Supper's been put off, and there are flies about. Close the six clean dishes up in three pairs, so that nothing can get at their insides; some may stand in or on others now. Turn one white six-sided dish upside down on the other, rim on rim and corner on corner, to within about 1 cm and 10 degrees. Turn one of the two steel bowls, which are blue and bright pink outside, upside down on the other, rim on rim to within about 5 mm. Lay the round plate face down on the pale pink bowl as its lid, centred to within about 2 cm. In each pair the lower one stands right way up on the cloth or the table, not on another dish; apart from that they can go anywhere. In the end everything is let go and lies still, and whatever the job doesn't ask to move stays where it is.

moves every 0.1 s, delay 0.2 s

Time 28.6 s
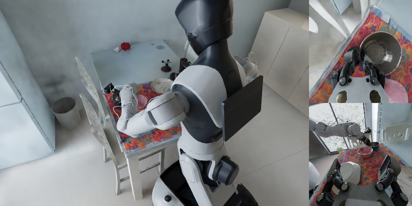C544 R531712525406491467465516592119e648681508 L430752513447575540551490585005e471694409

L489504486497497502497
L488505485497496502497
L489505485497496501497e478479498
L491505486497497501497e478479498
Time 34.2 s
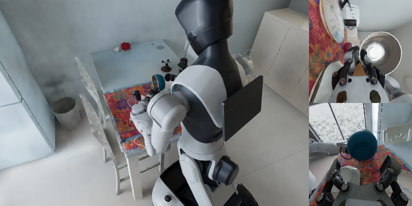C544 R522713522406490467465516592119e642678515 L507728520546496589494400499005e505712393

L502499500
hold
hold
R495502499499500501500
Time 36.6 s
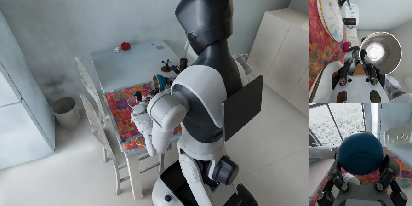C544 R509714518406487469467518593115e634685515 L508729520547496588493400498005e506712393

hold
hold
L500500500500500499527
L500500500500500499527
L500501500500500500520
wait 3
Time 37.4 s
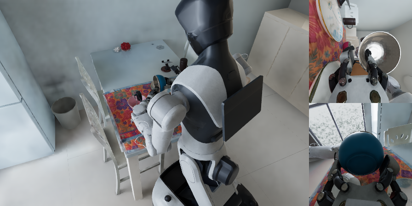C544 R509715518406487469467518593115e634685515 L508728520547495588493400498030e506712393

hold
R503499500 L494500498
R506500502 L489500496
R513500505500501497490 L482499494
R518500508500502494490 L478499493
R523499510500505489490 L479499494
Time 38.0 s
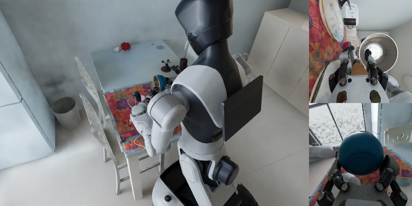C544 R510715518406488469467518593115e636684515 L506729519547495588493400498030e505712392

R526499510500506486490 L483499496
R529499509500506484490 L492498498
R529501510500506483490 L497499500
R529501510501506484490
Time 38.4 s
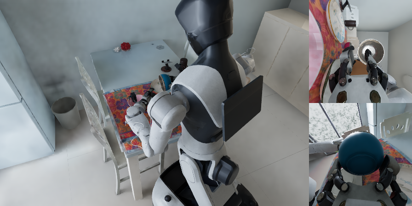C544 R520715522403504476477524594115e646673515 L499729517547495588493400498030e502712392

R528501510501506484490
R528501510500506483490
R528501511500506484490
R527501512501506484490
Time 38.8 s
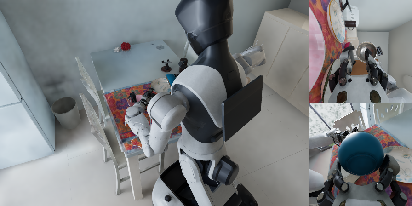C544 R531717526406529485493528596115e655658513 L498729516547495588493400499030e501712392

R527502511501507483490
R527501511501507484490
R528502511501506484490
R528504512501506484490
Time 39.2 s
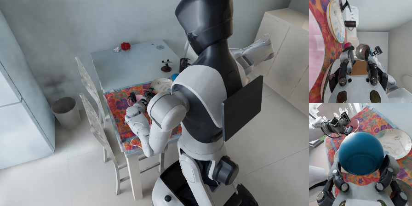C544 R543720530415552493510528595115e660646509 L498729517547495588493400498030e501712392

R527504512500506484490
R527505512500507484490
R526504512501507484490
R526505511501506484490
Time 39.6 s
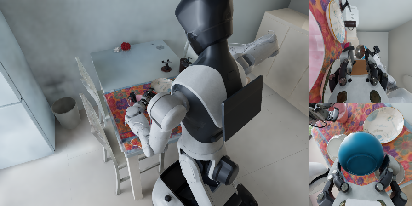C544 R555723534430572500526525593115e662639506 L498729517547495588493400498030e501712392

R526505512501506484490
R527507512500507484490e497494502
R526507511500506484490e497497504
R528510510500506483490
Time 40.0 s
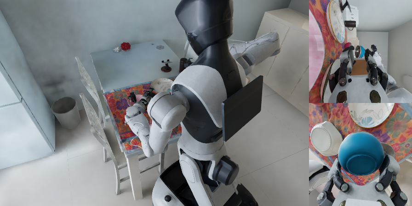C544 R567727539450587506540516590115e662636505 L498729517547495588493400498030e501712392

R524509510500506486490
R514506507500504491490
R512505506500503493490
R512505506500503493490
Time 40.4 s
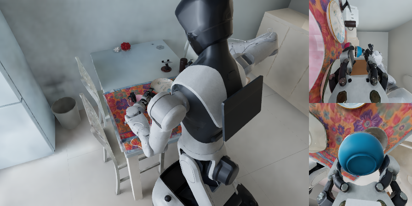C544 R577731542471595509550507586115e661637507 L498729517547495588493400498030e501712392

R512505506501503493490
R508504505501502495490
R506503504500502496490
R506503504500502496490
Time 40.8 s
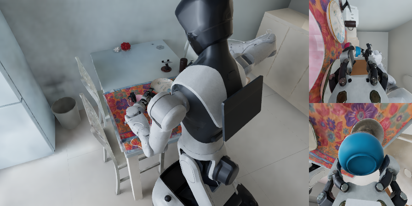C544 R582734544482598510554501584115e660640508 L498729517547495588493400498030e501712392

R506502503500501497490
R506502503500501497490
R506503504500502496490
R504502503500502497490
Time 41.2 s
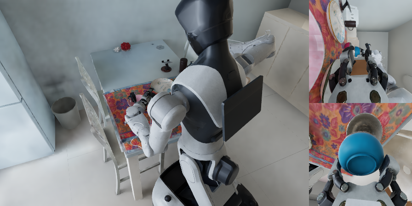C544 R585735545487599510556499583115e660642509 L498729517547495588493400498030e501712392

R501501502
R500500502
hold
R500499502
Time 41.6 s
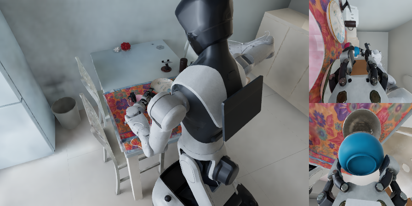C544 R587736545491599510557497582115e659643510 L498729517547495588493400498030e501712392

R500499502
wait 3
R497501503
R493503506501500501490
R486506511502500502490
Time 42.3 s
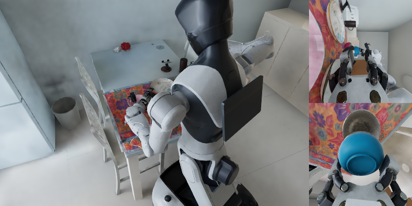C544 R586736546491599510557497582115e659644510 L498729517547495588493400498030e501712392

R484507513
R488504508500500502490
R489503507
R490505508501499502490
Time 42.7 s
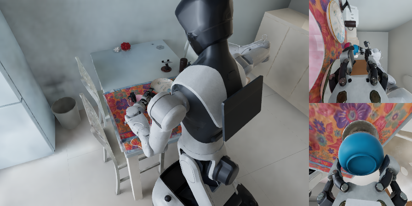C544 R582738550490599512557496582115e657651512 L498729517547495588493400498030e501712392

R490505507
R494502504
R496503502
R497505503
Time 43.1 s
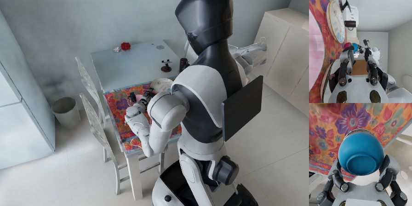C544 R579740552488598512557496582115e655656513 L498729517547495588493400498030e501712392

R497506502
R498506500
R499506500
R500505500
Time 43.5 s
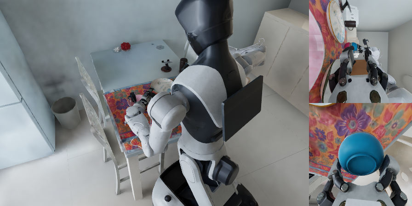C544 R578742553488598513557496582115e655658513 L498729517547495588493400498030e501712392

R500503499
R500502499501500500514
R500502499501500500506
R500501498
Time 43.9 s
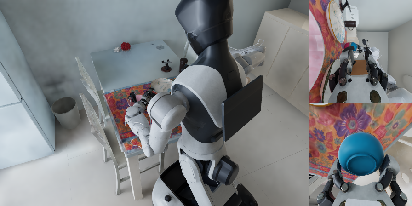C544 R578743554488598513557496582115e654659513 L498729517547495588493400498030e501712392

hold
hold
hold
hold
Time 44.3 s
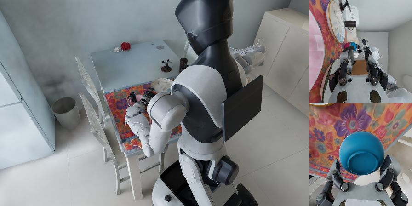C544 R577744553488598513557496582119e654659513 L498729517547495588493400498030e501712392

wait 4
R500493500 L496496497
R500487500 L493492494
R498477501500499501496 L488488489
R497470501 L485485486
R491471500505495500481 L482483485
R485475498508492499483 L482482485
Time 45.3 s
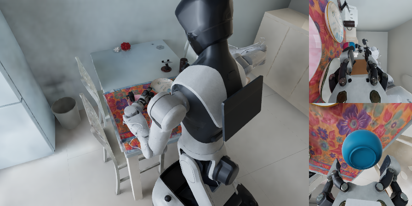C544 R578738553488598513556497583117e655656513 L495724514547495588493400498030e500712389

R478483493509489498474 L483482485
R474488492511487497483 L484483485
R471494488511486497475 L487487488
R471497488511485498483 L490491491
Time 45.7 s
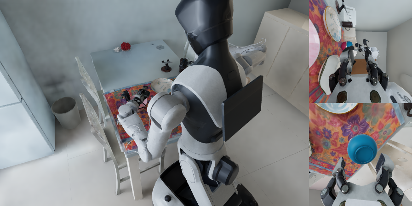C544 R572730552489597523545484588090e654658514 L488717508547495588493400498030e498712385

R472500488511485498474 L495496495
R474502488511486497483 L498499498
R473505487510486497475
R473507487510485497483
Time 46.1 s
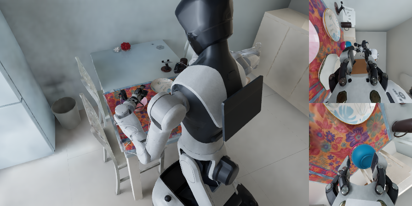C544 R562729548487592538526466591059e648667516 L485713505547495588493400498030e496711382

R473510488511485496474
R474512488511486496482e479514506
R474515487510486497489e480512505
R474515490511486497500
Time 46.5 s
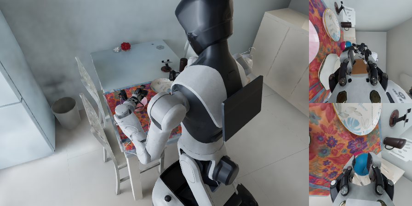C544 R551732544483585550505450586029e641676517 L485713505547495588493400498030e496711382

R474519489511486496500
R477519489510487496500
R486515491505492497500
R490513493504494498500
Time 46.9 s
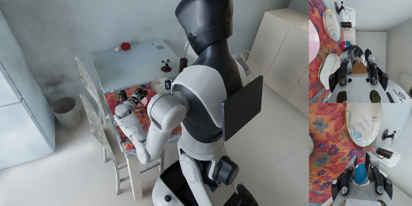C544 R541738540476576560486436575022e633682518 L485713505547495588493400498030e496711382

R489511496505494498500
R490513494504494498500
R492510496503495499500
R495508497502497499500
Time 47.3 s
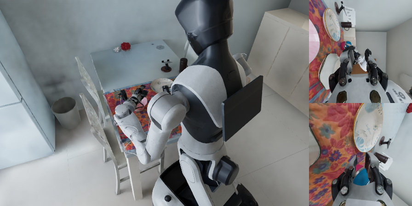C544 R536743538472572563477431569022e629685517 L485713505547495588493400498030e496711382

R495506498502498499500
R495506497502497499500
R495506497502497499500
R496507498502498499500
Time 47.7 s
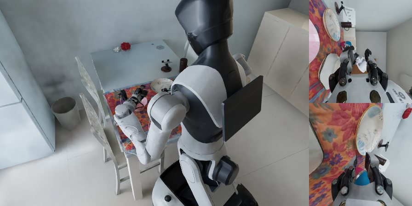C544 R534746537470570565473429565022e628687517 L485713505547495588493400498030e496711382

R496506498501498499500
R498503499
hold
hold
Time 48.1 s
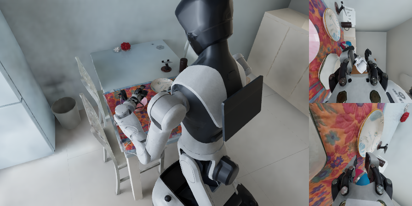C544 R532748536469569565470428562022e626688516 L485713505547495588493400498030e496711382

hold
R498505503
R497510506
R496516510
R495520511
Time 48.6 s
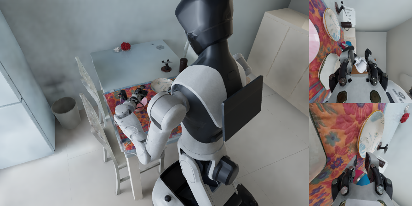C544 R532749537468569565470428562022e626689516 L485713505547495588493400498030e496711382

R498514508
R498511507
R496510508
R497510508
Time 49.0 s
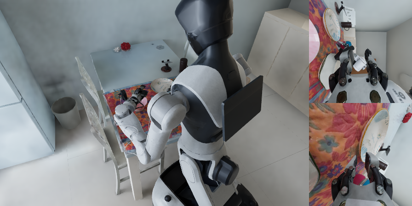C544 R530755541469569565470428562022e624690516 L485713505547495588493400498030e496711382

R498506506
R498505505501500500493
R497505505501500500493
R497505505
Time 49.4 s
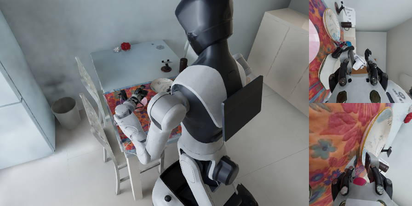C544 R529759543469569565470428562021e623691515 L485713505547495588493400498030e496711382

R497504505
R498503504
R498503503e500504497
R498503504e499504496
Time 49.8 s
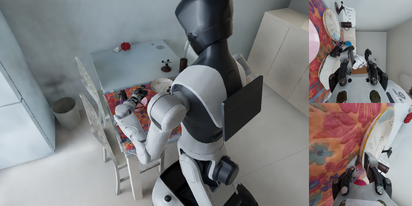C544 R528761545469569566470427562016e622692515 L485713505547495588493400498030e496711382

R499502502500500500484
R500501501500500500484
R500500500500500500493
R500499500500500500493
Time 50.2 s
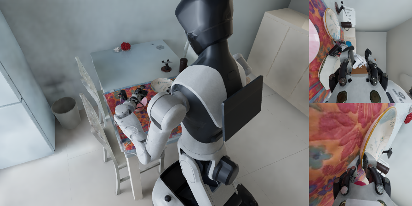C544 R528762546469569566469427562008e622693515 L485713505547495588493400498030e496711382

R500499500500501500493
hold
hold
hold
hold
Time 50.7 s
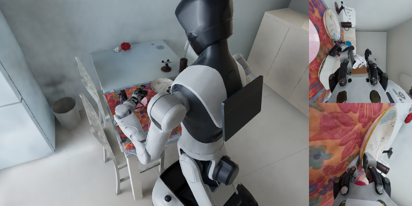C544 R528762546469569566470428562008e622693515 L485713505547495588493400498030e496711382

R500494501
R500488501
R499478502
R498471503
R496466502499500503493
R495465501497501504493
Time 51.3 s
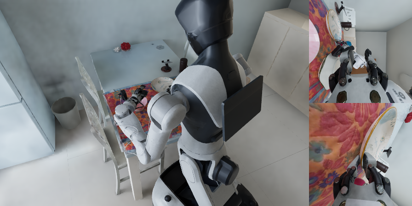C544 R528757545470570565469428563008e622691515 L485713505547495588493400498030e496711382

R493463500495503506493
R491462498493504509493
R489462497490505511493
R488463497489506511493
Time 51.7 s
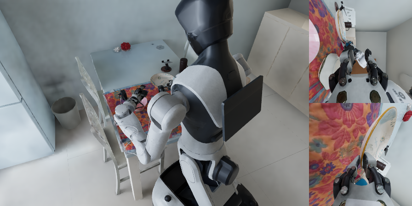C544 R526745544467573560476432569008e624688517 L485713505547495588493400498030e496711382

R487463498489507511493e499498502
R487464497488507512493
R487467495487508512493
R488469494487508510493
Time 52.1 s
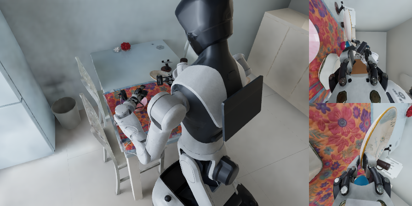C544 R522731541461577550492443582008e625686519 L485713505547495588493400498030e496711382

R487469495487508510493
R486469495487508510493e493491508
R486472495487508510493e493489509
R487473498487508510493
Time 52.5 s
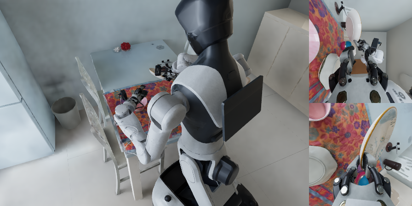C544 R518720537456581538510462592008e623686520 L485713505547495588493400498030e496711382

R487475497487509510493
R486476496487509510493
R487478494486507509493e497490506
R488479495485507509493e499488508
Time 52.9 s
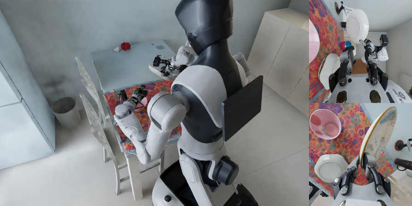C544 R513711535449582527526485595008e620683522 L485713505547495588493400498030e496711382

R488480498487507508493 L499494499
R488482497486507508493 L499487499
R487483494484506509493 L498477499
R487485495484506508493e499498501 L497471498
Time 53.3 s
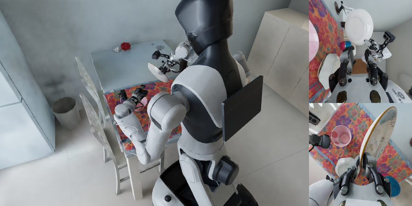C544 R508703532442580514536510593008e619682523 L485712505547495588493400499030e496711382

R487488494484506508493e500497502 L496466497
R489488496485506507493 L496465497
R489490496484506507493 L496464497
R487491494483506508493 L496464497
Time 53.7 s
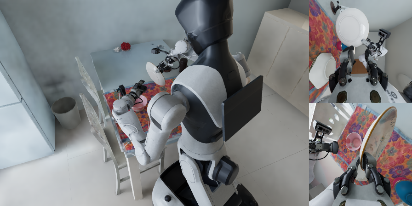C544 R503698528434575500541536584008e617683523 L484701504547496588492400499030e495711381

R488493494483506508493 L495464497
R488495493484505508493 L495464497
R488496493484504509493 L494464496
R488497493483503510493 L493464496
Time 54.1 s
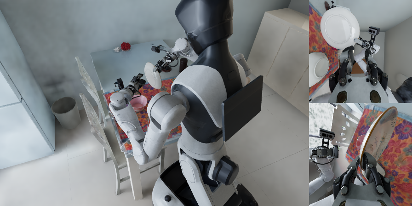C544 R499695526426566489542559568007e615688519 L482687503547496588492400499030e492710381

R489499493484501511493 L492465495
R489500493485500512493 L491465494
R488502493485499512493 L488474491
R488503492485499513493 L486482489
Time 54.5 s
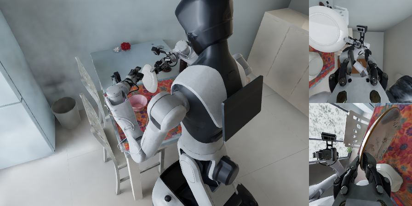C544 R494694523417551477534579551007e614696513 L480673501547496588492400499030e488709383

R489504492485499513493 L486501489
R489505492485498513493 L487514489
R489506493485498513493 L489526492
R489506494486499512493 L492529495
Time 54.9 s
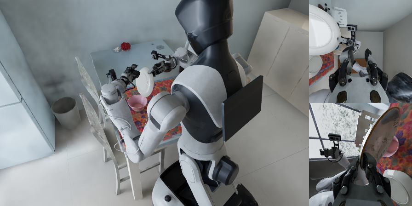C544 R489695519410529466517593534007e612704505 L475669496547495588493400498030e485707382

R493504496491500508493 L496520497
R493506496491499509493 L497515498
R491507494488498512493 L498514498
R493507495491499507493 L498512499
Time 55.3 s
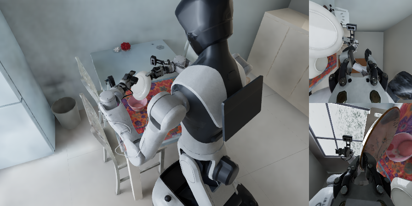C544 R486698517408509462502598518007e608709498 L472678494547495588493400498030e486708379

R495506496493499505493 L499505500
R495504497493499507493
R494507496493499507493
R495505497494499506493
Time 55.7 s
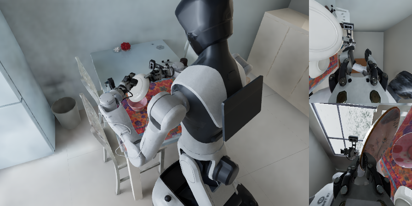C544 R483701515409495460491599506007e604711493 L472681494547495588493400498030e487708378

R497502498496500504493
R498501499497500503493
R497501499496500504493
R497503498496499504493
